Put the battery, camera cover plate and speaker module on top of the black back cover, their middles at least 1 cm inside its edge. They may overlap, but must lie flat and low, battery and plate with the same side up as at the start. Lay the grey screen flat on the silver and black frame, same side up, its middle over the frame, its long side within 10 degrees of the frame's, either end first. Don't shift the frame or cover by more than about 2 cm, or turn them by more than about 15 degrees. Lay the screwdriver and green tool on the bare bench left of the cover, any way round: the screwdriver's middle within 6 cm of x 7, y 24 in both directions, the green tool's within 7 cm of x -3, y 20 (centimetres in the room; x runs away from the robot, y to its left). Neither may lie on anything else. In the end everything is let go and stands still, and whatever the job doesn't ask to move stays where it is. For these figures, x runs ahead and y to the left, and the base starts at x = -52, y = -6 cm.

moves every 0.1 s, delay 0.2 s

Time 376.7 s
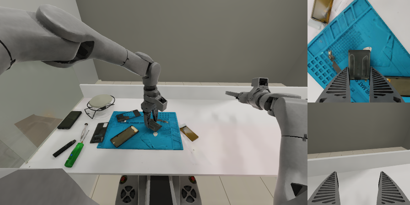C538 R627604409519543588598500479119e573596268 L492639380500600500431500428059e451505323 E500536

L435495505500518499500
L435497505500518500500
L434497505500517500500
L436497504500517499500e469508495
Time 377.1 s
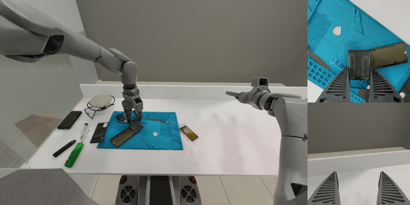C538 R627604409519543588598500479119e573596268 L466638381500600500415500448059e437502322 E500536

L438497503500517499500e473511495
L443501500499514499500
L447502500499513500500
L455502501500512500500
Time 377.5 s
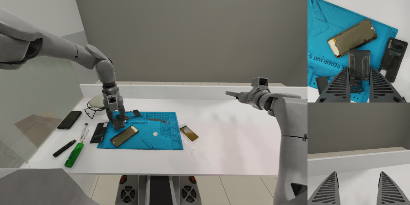C538 R627604409519543588598500479119e573596268 L441637383500600500404500471059e427505320 E500536

L460503500500511500500
L467505500500509500500
L472507499499507500500
L485507500499504500500
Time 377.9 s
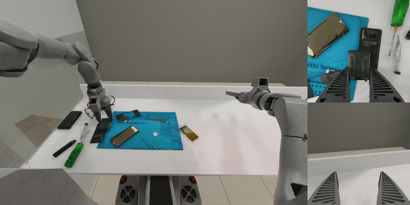C538 R627604409519543588598500479119e573596268 L423638384500600501401500488059e426509320 E500536

L495506500
L499505501
L498504500
L498504500500501500500
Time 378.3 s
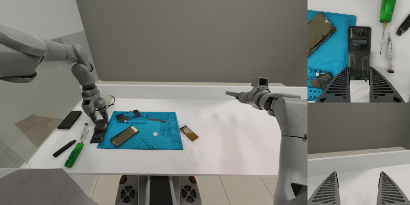C538 R627604409519543588598500479119e573596268 L417641384500600500400500492059e428513322 E500536

L498503501
L498503501
L499502501
L499502501
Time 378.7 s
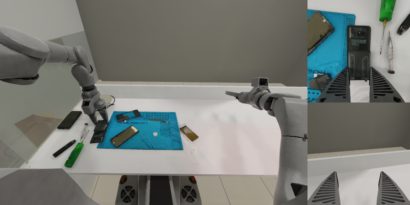C538 R627604409519543588598500479119e573596268 L417642384500600500400500493059e429514322 E500536

L499503500
L499503500
L498502501e506499501
L498501501e506498501
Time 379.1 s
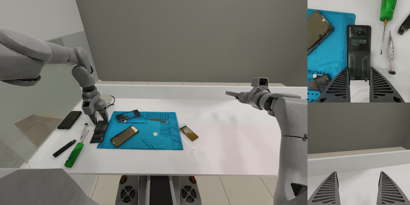C538 R627604409519543588598500479119e573596268 L417643384500600500400500493059e430515322 E500536

L503497506
L504498505
L503499504
L499500502
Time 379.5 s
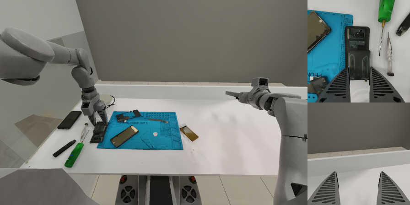C538 R627604409519543588598500479119e573596268 L416644383500600499400500493059e431515322 E500536

hold
hold
L500500500500500500514
L501500500500501500510
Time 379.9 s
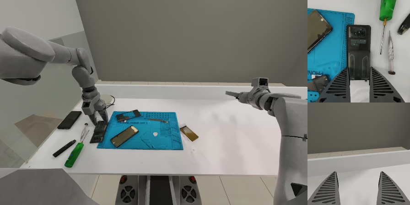C538 R627604409519543588598500479119e573596268 L416644384500600500400500493059e431515322 E500536

L501487501500501499506
L500474501
L498458498e489466493
L501448497
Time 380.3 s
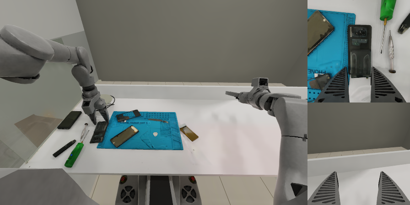C538 R627604409519543588598500479119e573596268 L417641384501600500400501494069e431513322 E500536

L505447498
L509451497
L518469493
L525485490
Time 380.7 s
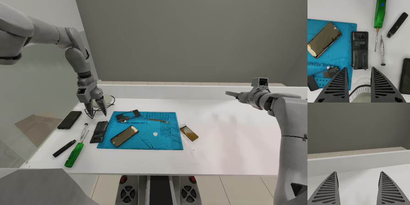C538 R627604409519543588598500479119e573596268 L418623384500600500400500494069e428501319 E500536

L517495494
L505497499e502490497
Le503495499
L503498502
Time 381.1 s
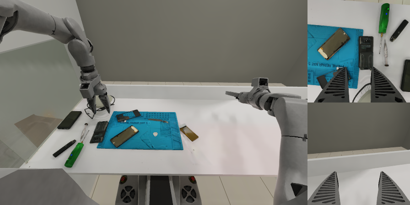C538 R627604409519543588598500479119e573596268 L425617381500600500400500494069e426493317 E500536

L503499501
L502499500
hold
hold
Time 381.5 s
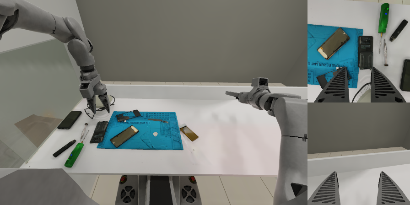C538 R627604409519543588598500479119e573596268 L425617381500600500400500494069e427492317 E500536

hold
hold
hold
hold
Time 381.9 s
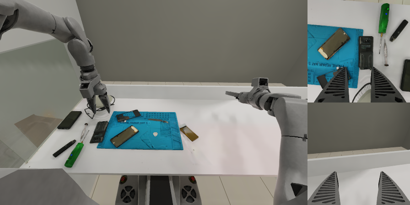C538 R627604409519543588598500479119e573596268 L425617381501600500400501494069e427492317 E500536

hold
hold
hold
hold
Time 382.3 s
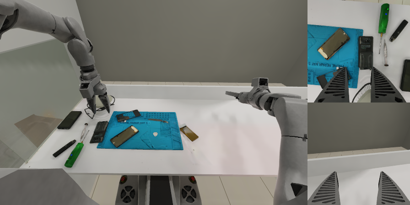C538 R627604409519543588598500479119e573596268 L425617381501600500400500494069e427492317 E500536

hold
hold
hold
hold
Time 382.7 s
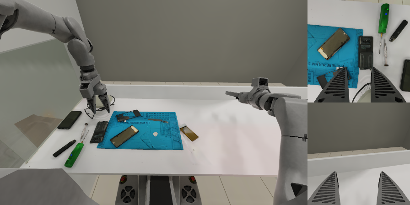C538 R627604409519543588598500479119e573596268 L425617381501600500400500494069e427492317 E500536

done
